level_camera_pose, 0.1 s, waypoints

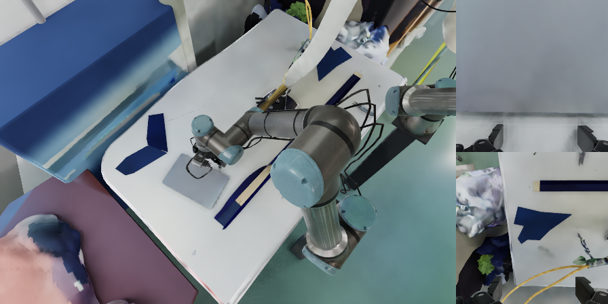R 568 688 963, -33 88 34, -69 2 -72, 88. L -120 1104 482, 0 100 1, -88 0 48, 88. Camera 1107, -4 90 43, 100 4 0
R642672491467588534431502428088 L470776370500600501412500548088

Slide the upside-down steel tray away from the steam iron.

L467776362500600501412500547088
